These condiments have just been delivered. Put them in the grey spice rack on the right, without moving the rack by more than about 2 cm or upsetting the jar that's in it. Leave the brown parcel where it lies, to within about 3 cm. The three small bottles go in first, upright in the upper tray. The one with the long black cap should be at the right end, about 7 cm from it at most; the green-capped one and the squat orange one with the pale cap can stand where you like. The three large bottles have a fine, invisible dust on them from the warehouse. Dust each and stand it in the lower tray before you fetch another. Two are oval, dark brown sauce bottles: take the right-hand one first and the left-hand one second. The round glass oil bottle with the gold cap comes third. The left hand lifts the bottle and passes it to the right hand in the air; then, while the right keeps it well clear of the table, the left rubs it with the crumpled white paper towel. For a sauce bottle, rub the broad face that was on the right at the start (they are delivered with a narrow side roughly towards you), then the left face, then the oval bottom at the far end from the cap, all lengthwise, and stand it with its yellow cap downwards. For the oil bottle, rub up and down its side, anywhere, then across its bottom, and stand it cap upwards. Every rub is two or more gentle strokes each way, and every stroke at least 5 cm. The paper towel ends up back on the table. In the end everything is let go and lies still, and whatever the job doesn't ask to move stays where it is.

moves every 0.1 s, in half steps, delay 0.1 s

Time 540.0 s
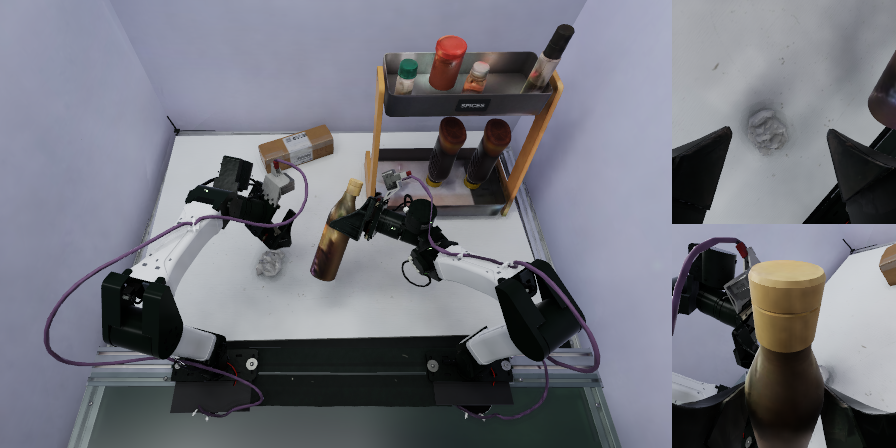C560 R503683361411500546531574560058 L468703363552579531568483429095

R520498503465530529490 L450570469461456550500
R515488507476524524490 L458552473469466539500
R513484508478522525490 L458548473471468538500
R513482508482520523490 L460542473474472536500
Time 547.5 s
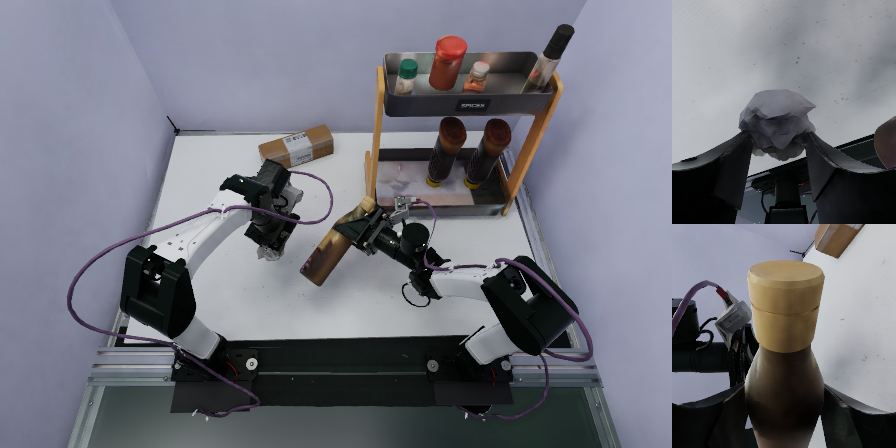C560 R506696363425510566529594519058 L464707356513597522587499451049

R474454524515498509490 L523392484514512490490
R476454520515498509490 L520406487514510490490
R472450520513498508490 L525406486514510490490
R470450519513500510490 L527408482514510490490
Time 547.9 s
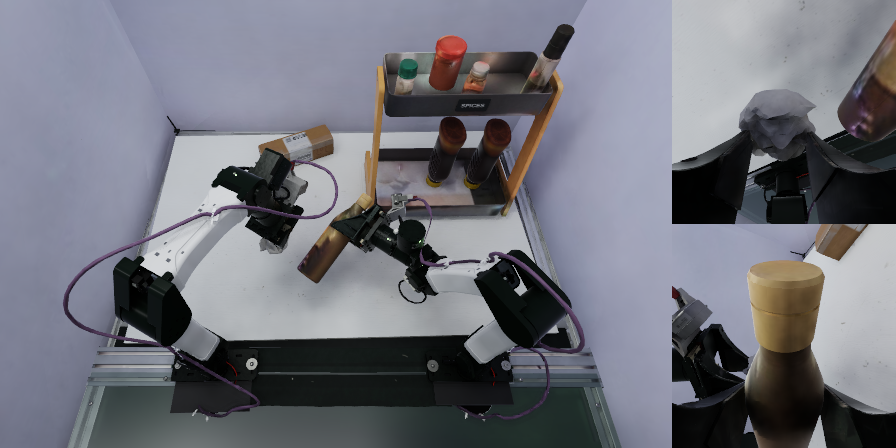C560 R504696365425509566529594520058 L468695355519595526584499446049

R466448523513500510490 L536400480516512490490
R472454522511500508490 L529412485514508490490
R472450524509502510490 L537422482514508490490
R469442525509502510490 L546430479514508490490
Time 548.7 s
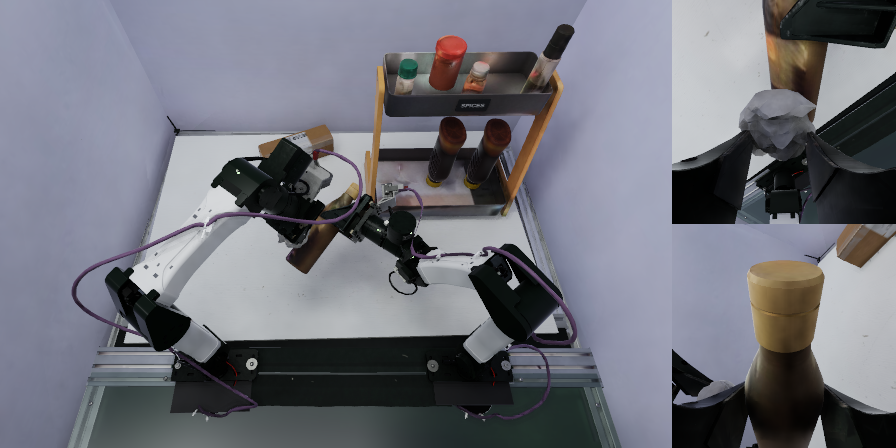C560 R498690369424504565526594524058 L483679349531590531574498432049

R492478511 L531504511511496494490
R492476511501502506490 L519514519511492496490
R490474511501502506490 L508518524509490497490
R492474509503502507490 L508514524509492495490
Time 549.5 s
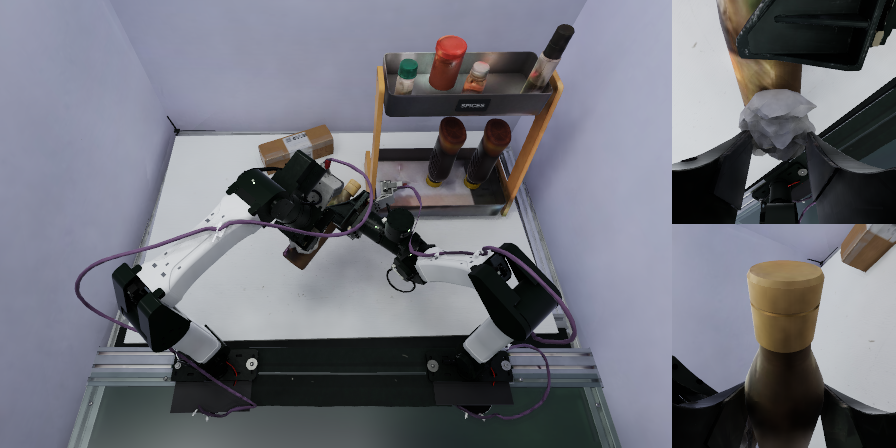C560 R497687370425503566525594524058 L487685350532589532573499432049

L505506519509494497490
R498492498 L505500517507494497490
R499484496503498505490 L503494517507494497490
R499484496505498505490 L504494515507494497490
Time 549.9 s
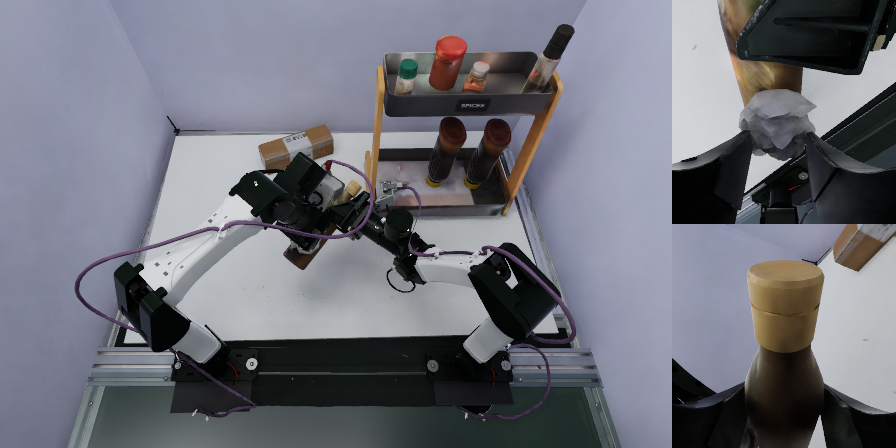C560 R497689370426505567526594522058 L487686350531589533573499432049

R498484498505498505490 L504494515507494497490
R498484498505498505490 L504494515507494497490
R498484498503498505490 L504494515507494497490
R498486498503498505490 L504494513507496497490
R499486496503498505490 L502494512507496497490
R499486496503498505490 L502496511505498497490
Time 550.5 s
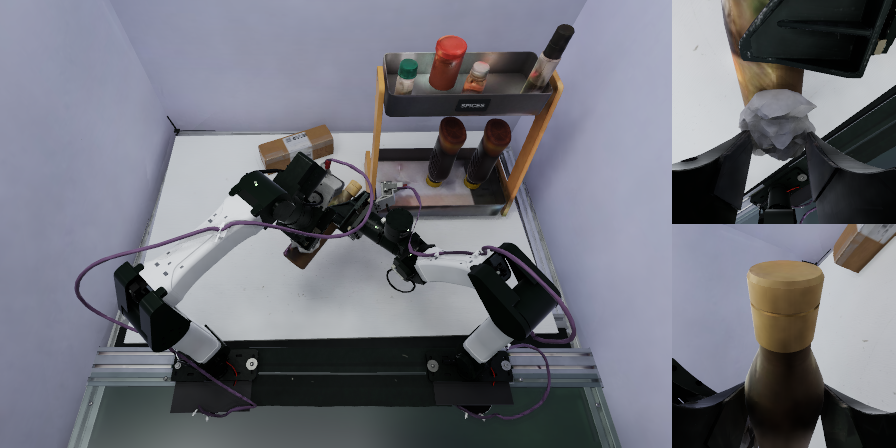C560 R497689371426505567526594522058 L488686351531589534575499433049

R499486496 L501496508
R499486496 L501498504
R499486496 L502498502
R499488496
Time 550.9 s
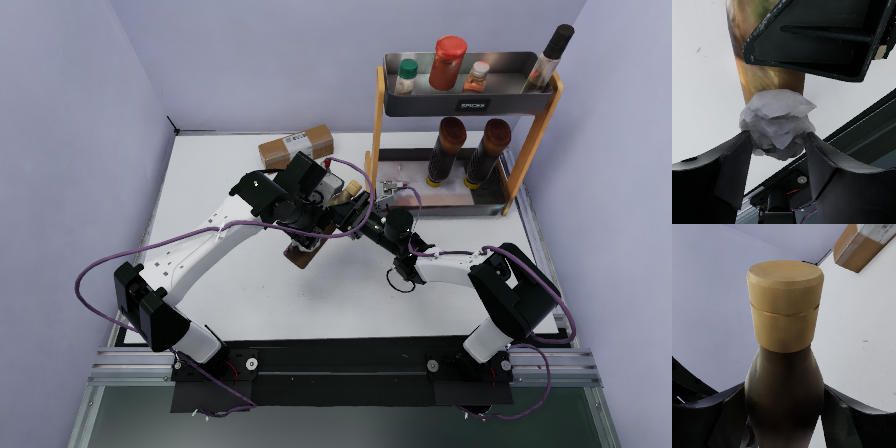C560 R497689371426505567526594522058 L488686352531588535575500434049

R499488496
R499488496
R499488496
R499488496 L486508484
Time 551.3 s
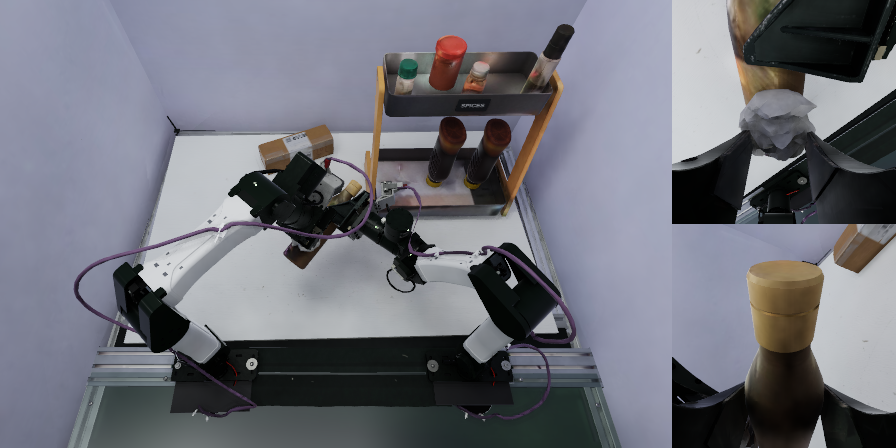C560 R497689371426505567526594522058 L488686352532588536575500434049

R499488496 L473518467
R499488496 L454528446
R498488498 L439536429495500505490
R502488502 L444538434490500511490
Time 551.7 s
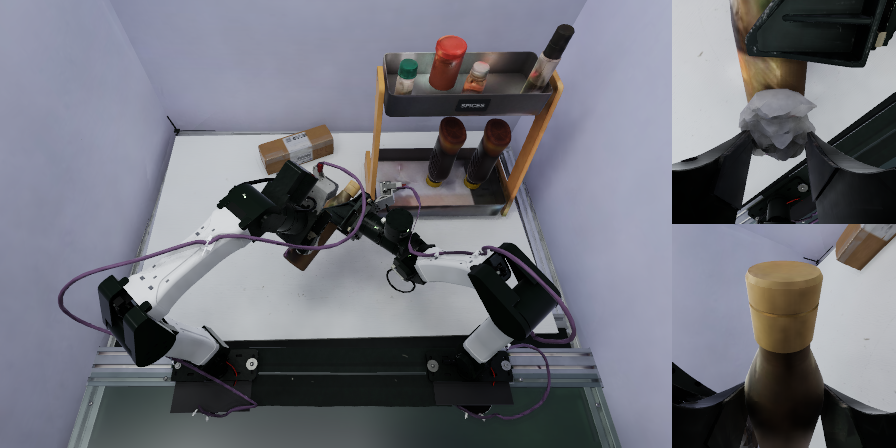C560 R496689369424505565526594523058 L485686348537583541575500434049

R505488507503504505490 L438544431486500514490
R507488509503506505490 L437548429486500514490
R507488509504506503490 L442546432484500514490
R507486509504506503490 L448542437481500515490
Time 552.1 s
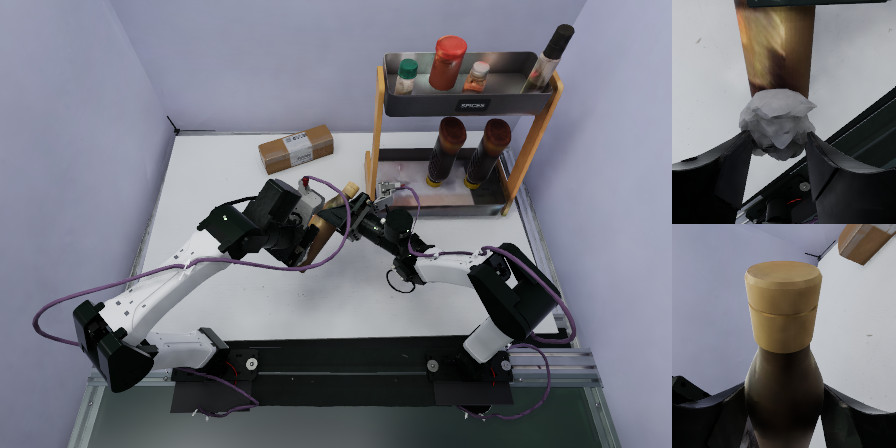C560 R496689369424505565525594523058 L478689342538581544575500434049

R505486509504504503490 L482524475481500517490
R505488509504504503490 L508510503481500517490
R505488507504504503490 L526500525481500517490
R502488502 L540490539484502514490
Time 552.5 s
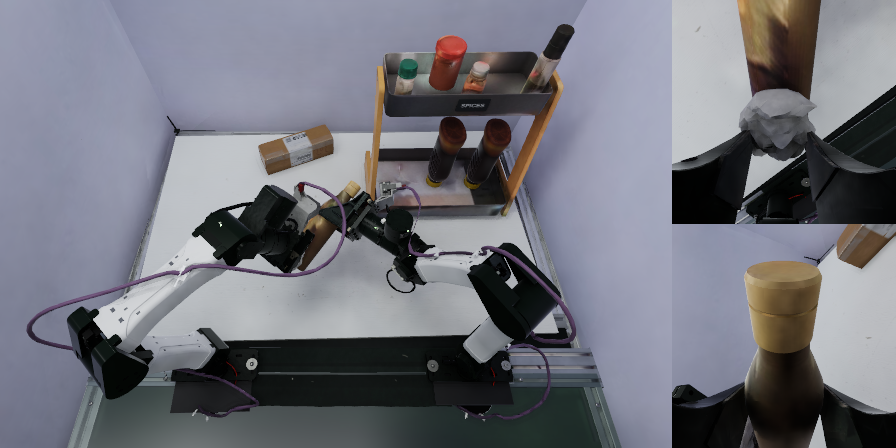C560 R498689371426504568526594522058 L479690344534584542576502435049

R495490495 L541484535487502508490
R488488486504492503490 L546478540489502504490
R486490484504490503490 L551472547492502501490
R486490484504490503490 L541478535492502501490
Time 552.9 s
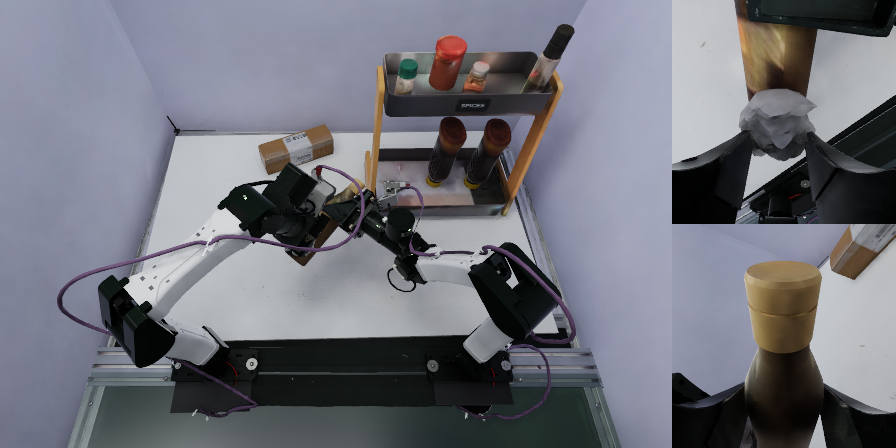C560 R499689372428504570526594521058 L486686352532586540576502435049

R488490486504490503490 L525490518491502503490
R490490486504492503490 L510498500489504504490
R492490489504494503490 L488512474489504504490
R493490493504496501490 L469522454491502505490
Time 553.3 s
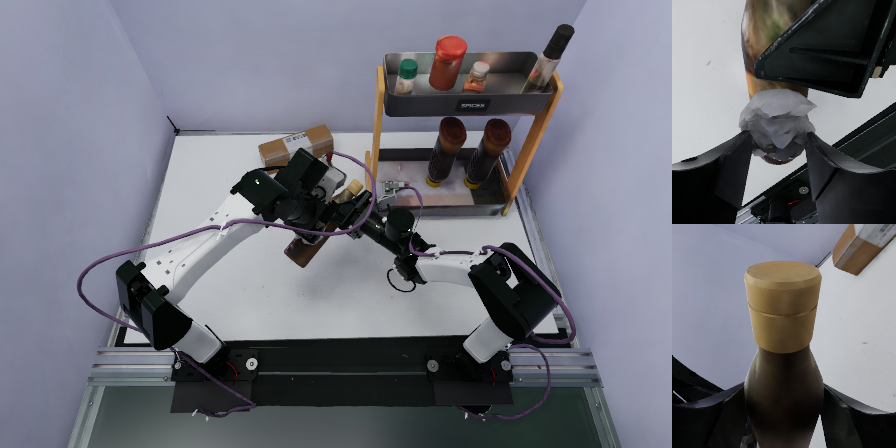C560 R498689371427504568525594521058 L490684355533586540576502435049

R495490495 L452534433491502503490
R498488500 L436540419491502505490
R506484511506504503490 L435542424489502508490
R515484521505510505490 L434550420486502512490
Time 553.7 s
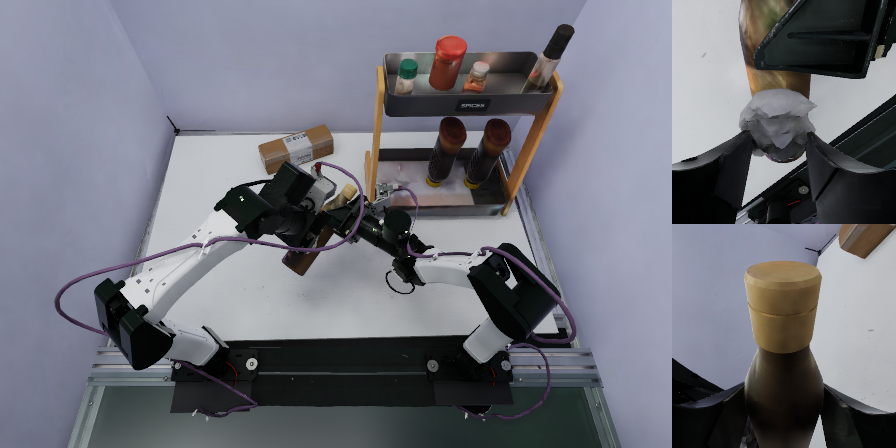C560 R495690367422506562525594523058 L484686348537583543575500434049

R516482525505512505490 L432554418484502514490
R514484523505512505490 L439550427482502513490
R513484520505512505490 L448544437479502517490
R511484518505510505490 L462538449479502517490
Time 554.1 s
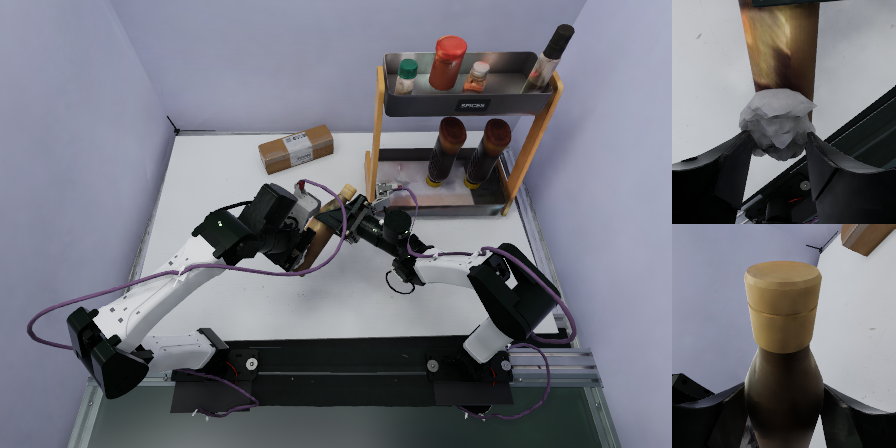C560 R495689367422505562525594523058 L478688342538581544575500434049

R510486516504508503490 L484526477479500517490
R504490511504506503490 L502516498479500517490
R501490504 L521502520481502517490
R496492499 L537490534482502513490
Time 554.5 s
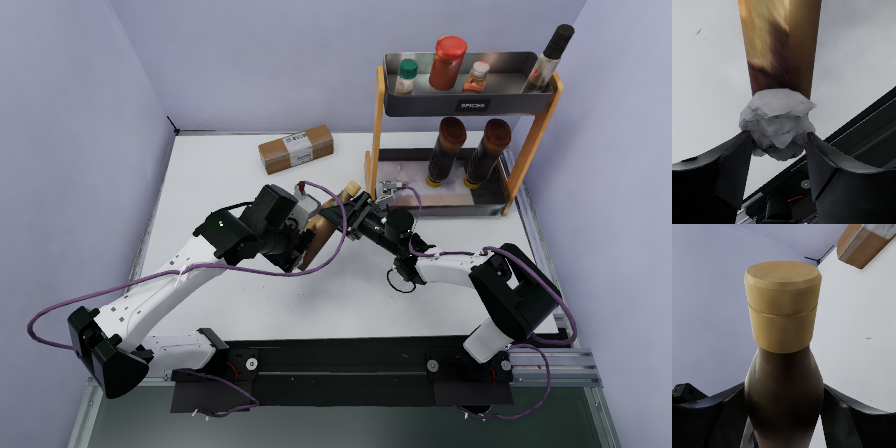C560 R498689371427504568526594522058 L479689344535584542576501435049

R491492492504496503490 L537486532486502510490
R486492486504490503490 L542478537489502506490
R485492481504488503490 L547474544491502505490
R485492481504488503490 L539478535491502503490
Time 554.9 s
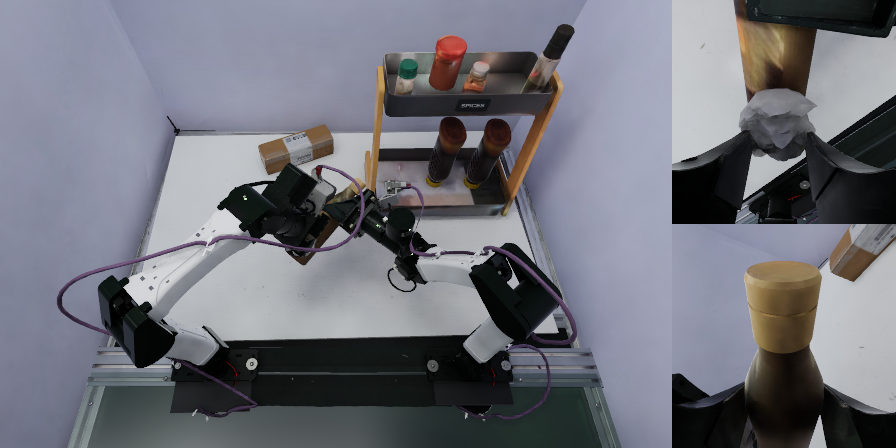C560 R499688373429504570526594522058 L487686352533585540576502435049

R485494483502490502490 L523490518491502505490
R485494483502490502490 L508500501489502504490
R488494486502492502490 L486512475489502504490
R491494490502494502490 L469522456491502505490
